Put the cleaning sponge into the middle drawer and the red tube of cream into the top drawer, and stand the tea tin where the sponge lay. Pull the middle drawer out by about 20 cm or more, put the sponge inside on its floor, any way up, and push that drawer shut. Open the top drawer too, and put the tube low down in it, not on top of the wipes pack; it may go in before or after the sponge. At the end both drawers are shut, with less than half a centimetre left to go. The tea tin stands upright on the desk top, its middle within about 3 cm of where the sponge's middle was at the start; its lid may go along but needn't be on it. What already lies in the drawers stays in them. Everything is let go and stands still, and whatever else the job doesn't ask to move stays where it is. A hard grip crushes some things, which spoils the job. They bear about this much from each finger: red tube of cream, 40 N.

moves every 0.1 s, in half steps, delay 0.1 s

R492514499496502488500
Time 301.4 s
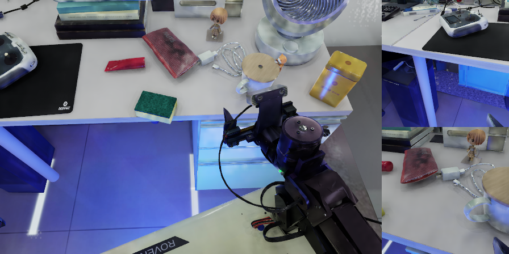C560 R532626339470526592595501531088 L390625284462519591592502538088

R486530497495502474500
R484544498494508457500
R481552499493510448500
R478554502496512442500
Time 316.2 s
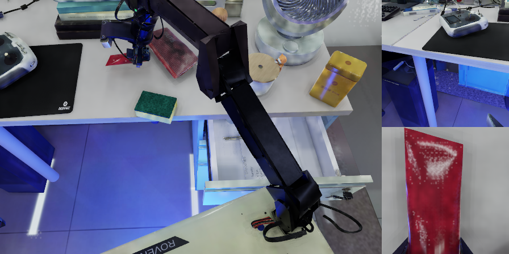C560 R464636392468594515497484599035 L390625284462519591592502538088

R587440430496552505490
R599472428498562506490
R596482435499566508490
R596484433497568507490
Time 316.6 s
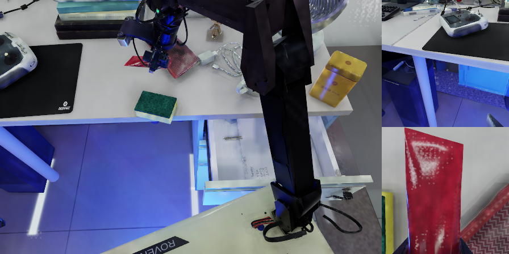C560 R483631375477596518527488596035 L390625284462519591592502538088

R597486432497570507490
R599488426497570507490
R598490423496568505490
R593492419496568505490
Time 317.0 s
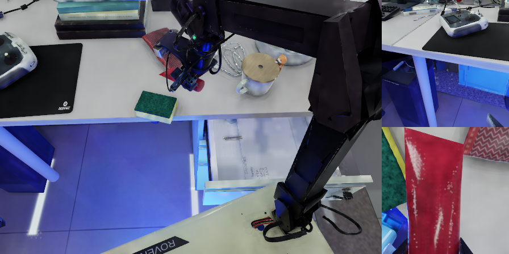C560 R505630357487597522564491576035 L390625284462519591592502538088

R594494413494568504490
R594494407492570503490
R593494404491570501490
R589514404491568501490
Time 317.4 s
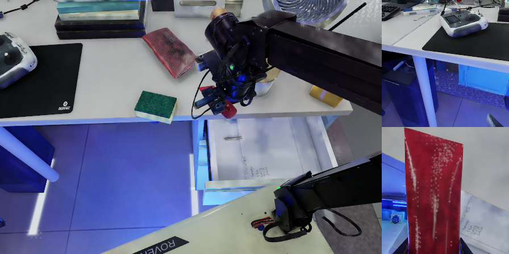C560 R525630337496598521590494542035 L390625284462519591592502538088

R587532408491566501490
R560578442493548501490
R533612477497530501490
R507618509505514504490
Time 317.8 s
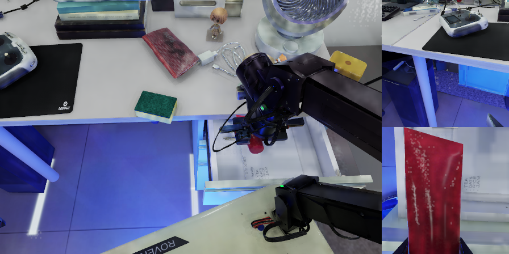C560 R540641319506599513599493509035 L390625284462519591592502538088

R492604529510506506490
R488582534512502507490
R488566530510500506490
R488558523509500506490
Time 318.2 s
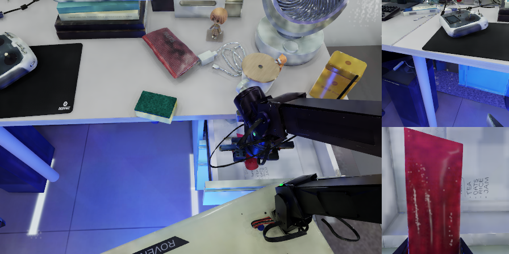C560 R541661319506599513600493504035 L390625284462519591592502538088

R489558517507500505490
R491558518507500505490
R490558520509500506490
R488554523509500506490
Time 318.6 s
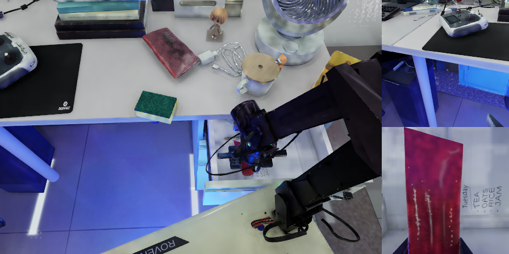C560 R541673320506599512600493504035 L390625284462519591592502538088

R489550528509498506490
R491548529509500506490
R491546527507500505490
R491534522507498505490
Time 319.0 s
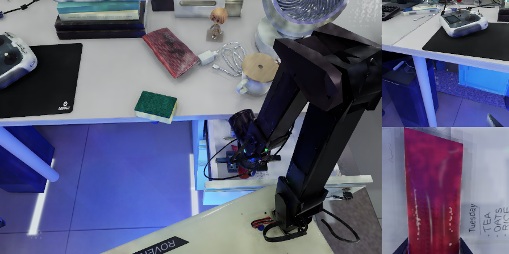C560 R541684322506599513600493504035 L390625284462519591592502538088

R490522520507498505490
R491516511505500504490
R492516510
R493510508503500503519
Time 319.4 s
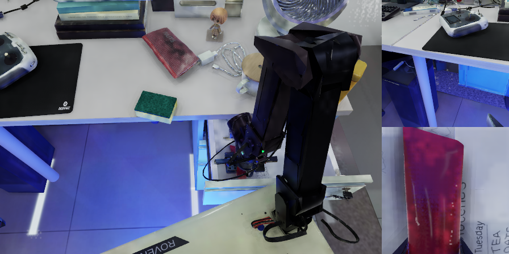C560 R541689324506599515600494504035 L390625284462519591592502538088

R493502506503500503519
R494498504503500503512
R494500504
R493500506
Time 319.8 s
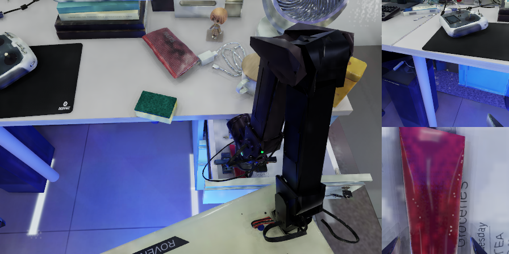C560 R541690324506599515600494504052 L390625284462519591592502538088

R494498504
R496500500
hold
hold
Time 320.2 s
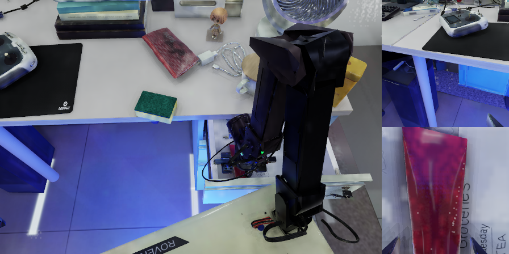C560 R540690324505599516600495504052 L390625284462519591592502538088

hold
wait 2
R501468492493500501500
R502436486487500501500
R504404469477498497500
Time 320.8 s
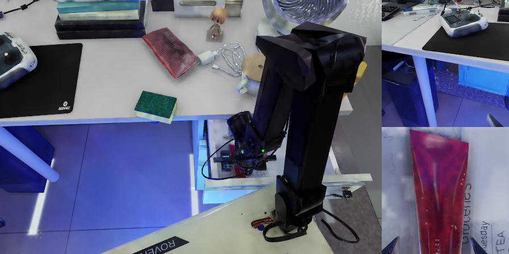C560 R539684325503599515600497504052 L390625284462519591592502538088

R509386452469498496500
R467416448473498476535
R424454447479496457535
R397490460492500441521
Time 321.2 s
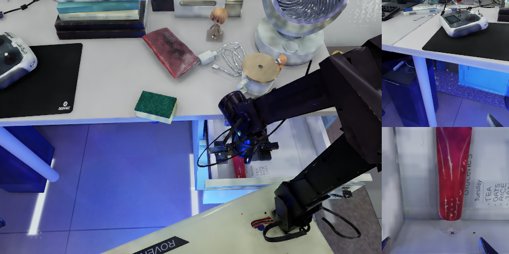C560 R533668320510599503599489509074 L390625284462519591592502538088

R393508476505504435505
R391516481510504433500
R392512484511502431500
R416516457512498429500
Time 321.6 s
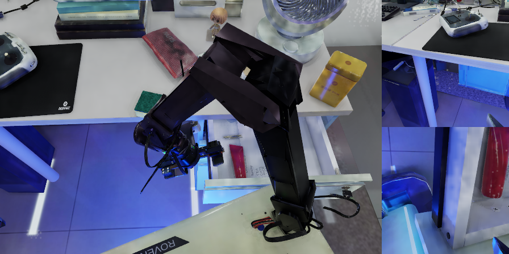C560 R507670315547588503587453513087 L390625284462519591592502538088

R442518431512494427500
R488520402509494435500
R519518391510496444500
R544510412508496458500
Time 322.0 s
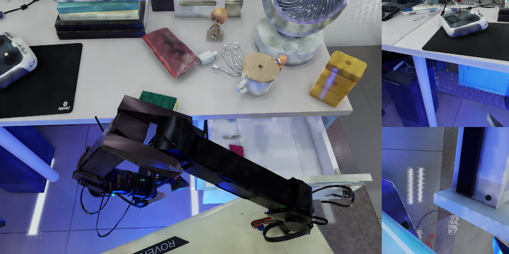C560 R494677301577563512561422513087 L390625284462519591592502538088

R557506439507492468500
R569500479506490481500
R577498501503490486500
R556496532505476493500
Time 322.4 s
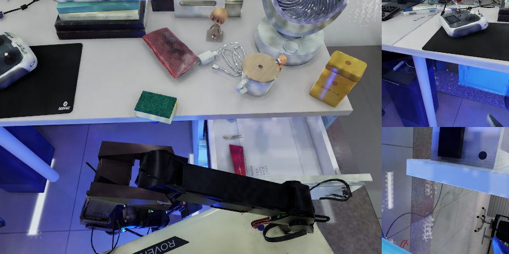C560 R506679290586547518545412513087 L390625284462519591592502538088

R534496555503462497500
R515494573503454497500
R502492581502454496500
R495490593503450497500
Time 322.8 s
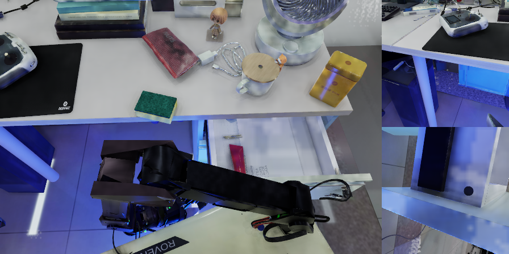C560 R514680298582546534541411521087 L390625284462519591592502538088

R493490614508440497500
R491490622509438495500
R493490618509440495500
R493490614507442494500
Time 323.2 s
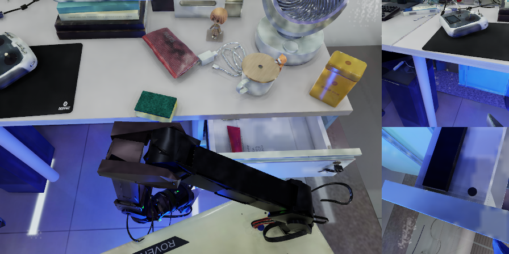C560 R515680319566544561530410532087 L390625284462519591592502538088

R491490611507444494500
R489490601506450496500
R485490589509456495500
R484492567508472497500
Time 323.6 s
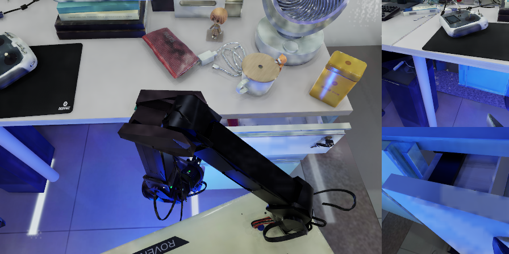C560 R516681337545543578519410539087 L390625284462519591592502538088

R484490550506486496500
R490488535504494495500
R498486527504498495500
R499486523506498496500
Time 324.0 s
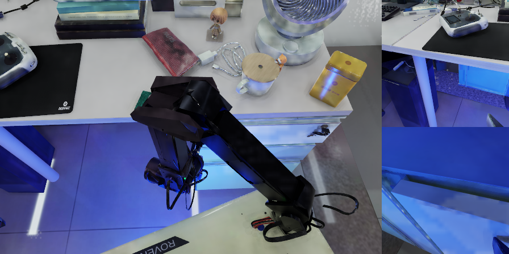C560 R514681343541543580517410540087 L390625284462519591592502538088

R500488522505498498500
R498488521505500498500
R499488519505500498500
R498488514505500498500
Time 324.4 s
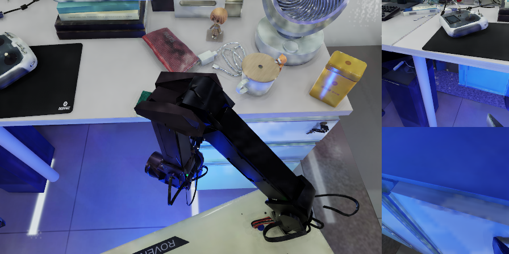C560 R514681345540543581515410540087 L390625284462519591592502538088

R496488516507500499500
R496488516506500500500
R496488516506502500500
R494488515508502501500
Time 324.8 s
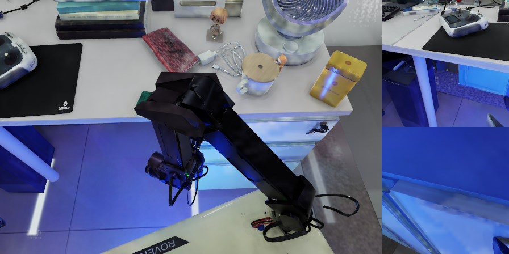C560 R514681345540543581514410541087 L390625284462519591592502538088

R496488516507502503500
R493488517507502503500
R493488517508502501500
R496488516506502500500
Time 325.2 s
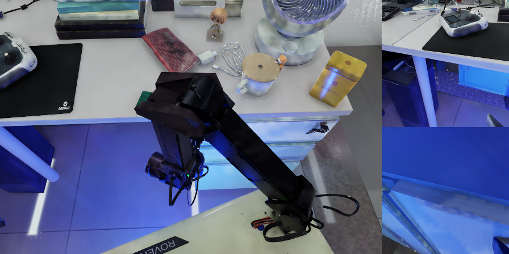C560 R514681345540543581514410541087 L390625284462519591592502538088

R496488516507502503500
R492504493507502503500
R491518470507502503500
R493552458504506500500
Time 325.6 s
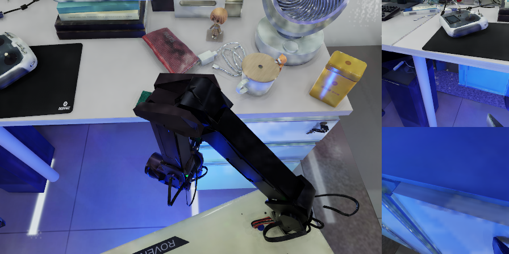C560 R513682344540543581516410540087 L390625284462519591592502538088

R500578457501508498500
R501588470500512500500
R495588481499512502500
R499570487498512499500
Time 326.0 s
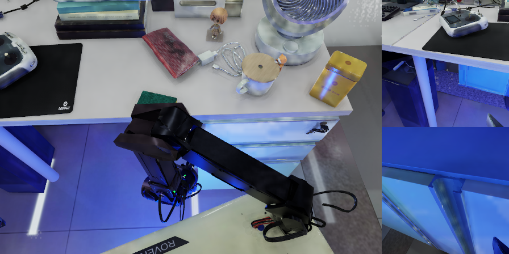C560 R510701337544544579520410539087 L390625284462519591592502538088

R500554489498508499500
R502526494
R505506498
R504496500
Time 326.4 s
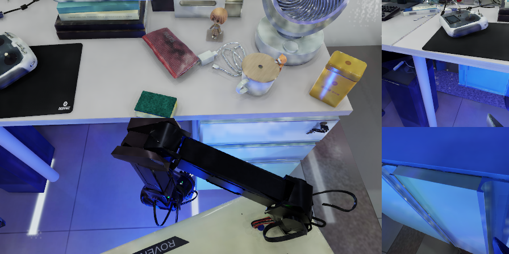C560 R510708336546545576522411539087 L390625284462519591592502538088

R504494500
R504494500
R504494502
R501496503
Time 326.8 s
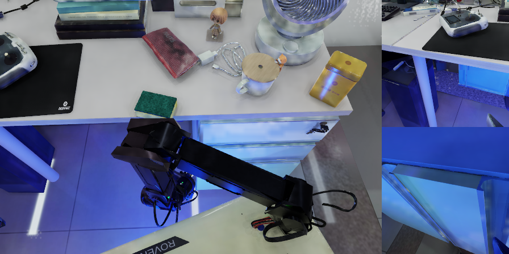C560 R510708336547545576521411540087 L390625284462519591592502538088

R501496503
R501496503
R501496503
hold
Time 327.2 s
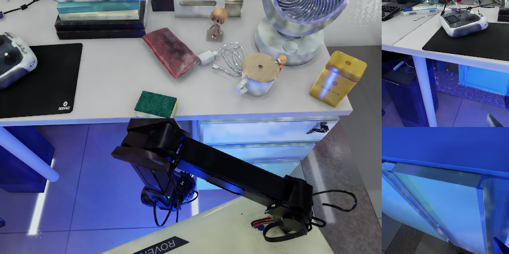C560 R510708336547545576521411540087 L390625284462519591592502538088

hold
hold
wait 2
R498504514
R501506530
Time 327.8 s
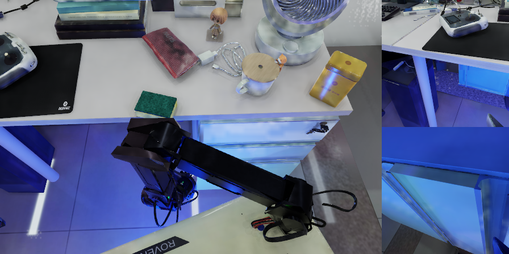C560 R510708336547544577520410539087 L390625284462519591592502538088

R499510540503500499500
R498510542
R498510538
R500510537
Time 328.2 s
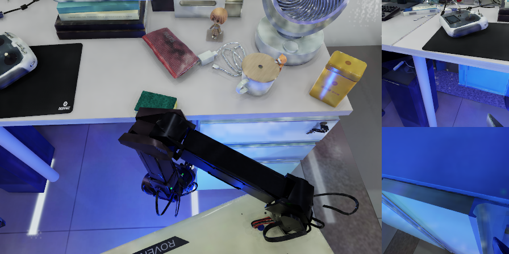C560 R510709344548543577520410538087 L390625284462519591592502538088

R499520523
R498526514
R496532509
R499540502
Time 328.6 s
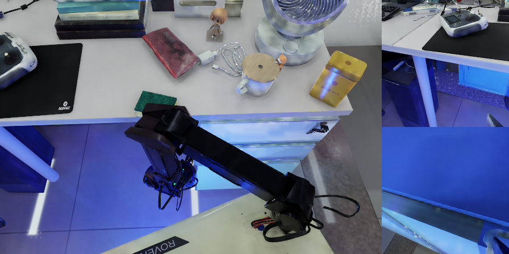C560 R511712348548542577519409538087 L390625284462519591592502538088

R500534496
R496530490490504509500
R495530481487510512500
R496530472484512513500
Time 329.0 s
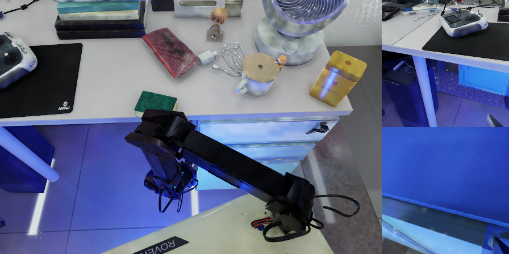C560 R511713348549536579515407533088 L390625284462519591592502538088

R497528460484514513500
R497526449485518511500
R498528432483522510500
R505528420480528511500
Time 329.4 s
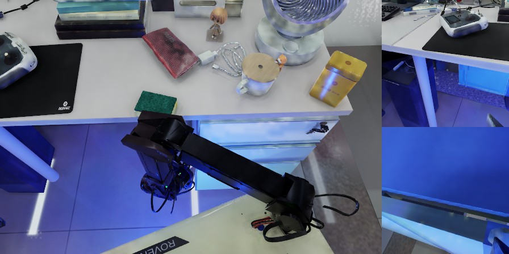C560 R510713345553537576520407532088 L390625284462519591592502538088

R504528406479534513500
R507528399479540515500
R510516401485542511500
R511504409491540505500
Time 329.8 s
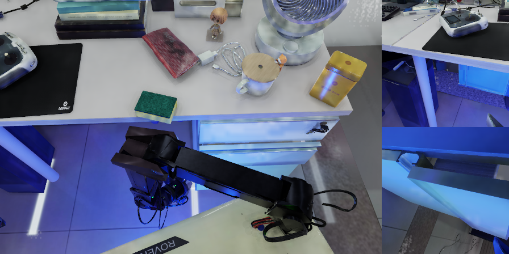C560 R508716330562548562533412535088 L390625284462519591592502538088

R512502440495528502500
R513500441495528502500
R510502428494532504500
R506502412493536506500
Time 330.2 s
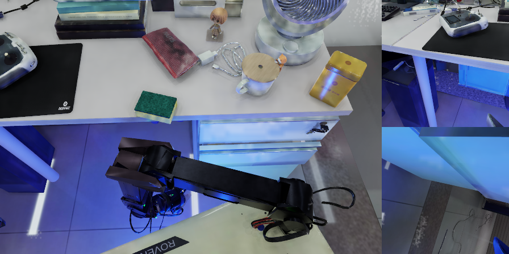C560 R508716318570552549542415530088 L390625284462519591592502538088

R509500409492538503500
R510498411494540504500
R510498413494540504500
R508498428495534502500
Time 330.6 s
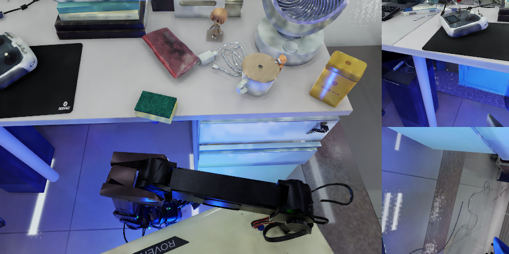C560 R508717303576557532552418523088 L390625284462519591592502538088

R506496444497528503500
R504496463497520501500
R501496470497514501500
R495486481497510501500
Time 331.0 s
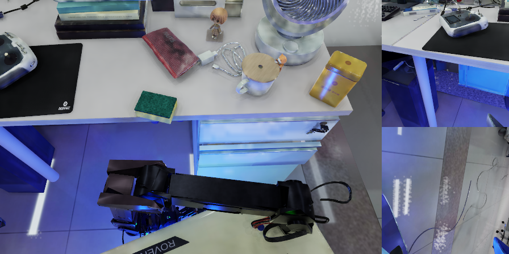C560 R508717294578559520557419516088 L390625284462519591592502538088

R490474487498506499500
R469474492
R455478493
R455476494497504497500
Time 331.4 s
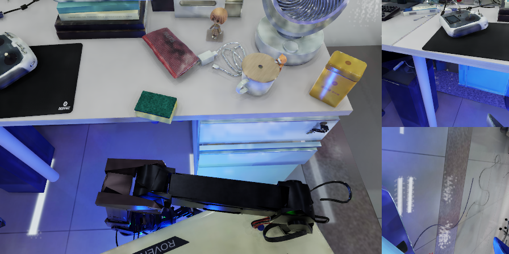C560 R503714294577560520558420515088 L390625284462519591592502538088

R467470495496504494500
R495446507492498503500
R514424519489492515500
R510408534489488528500
